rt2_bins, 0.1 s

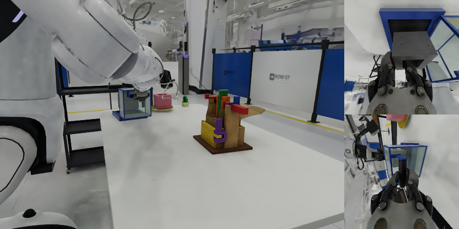R 344 145 124, 9 88 -47, 7 -47 -88, 19. L 320 338 95, -25 -10 -96, 16 -98 6, 18. Camera 161 -746 267, 33 91 -24, 94 -34 0

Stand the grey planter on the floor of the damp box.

0 128 128 128 128 128 128 255 129 128 124 128 128 127 255
